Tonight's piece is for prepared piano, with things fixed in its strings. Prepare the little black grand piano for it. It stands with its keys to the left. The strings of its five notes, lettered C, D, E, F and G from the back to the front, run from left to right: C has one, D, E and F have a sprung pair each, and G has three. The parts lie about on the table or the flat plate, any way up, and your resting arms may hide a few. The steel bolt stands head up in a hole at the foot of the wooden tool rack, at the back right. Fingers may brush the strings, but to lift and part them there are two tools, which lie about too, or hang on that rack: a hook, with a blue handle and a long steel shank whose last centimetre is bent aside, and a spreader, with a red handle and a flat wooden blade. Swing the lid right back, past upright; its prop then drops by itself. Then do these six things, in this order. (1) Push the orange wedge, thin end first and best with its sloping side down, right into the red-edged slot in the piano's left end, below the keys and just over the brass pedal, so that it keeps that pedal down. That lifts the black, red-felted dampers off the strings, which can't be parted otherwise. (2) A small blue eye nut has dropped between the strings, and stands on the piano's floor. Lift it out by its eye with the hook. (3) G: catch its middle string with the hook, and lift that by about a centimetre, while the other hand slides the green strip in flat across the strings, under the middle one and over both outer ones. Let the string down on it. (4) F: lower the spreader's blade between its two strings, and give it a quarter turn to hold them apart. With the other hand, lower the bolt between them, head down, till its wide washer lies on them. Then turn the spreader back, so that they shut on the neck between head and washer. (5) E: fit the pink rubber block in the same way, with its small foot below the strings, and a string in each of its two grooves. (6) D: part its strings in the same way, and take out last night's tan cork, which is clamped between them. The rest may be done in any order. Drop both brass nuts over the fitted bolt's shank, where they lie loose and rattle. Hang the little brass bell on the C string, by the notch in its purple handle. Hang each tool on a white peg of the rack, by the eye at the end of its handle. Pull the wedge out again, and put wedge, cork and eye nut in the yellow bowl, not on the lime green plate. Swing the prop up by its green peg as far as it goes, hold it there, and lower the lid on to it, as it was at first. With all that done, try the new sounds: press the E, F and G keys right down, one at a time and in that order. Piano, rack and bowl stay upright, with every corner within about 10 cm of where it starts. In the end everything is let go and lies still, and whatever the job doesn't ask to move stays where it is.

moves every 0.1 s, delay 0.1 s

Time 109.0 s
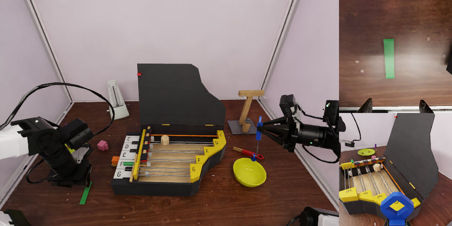C538 R570594351415521548548493587014 L428636325504600506600496500054

R496513494494497503490 L490518489493497504500
R496513494494497503490 L490515488493498504500
R496513494494497503490 L490512488494498503500
R497513494494497503490 L490510489494498503500
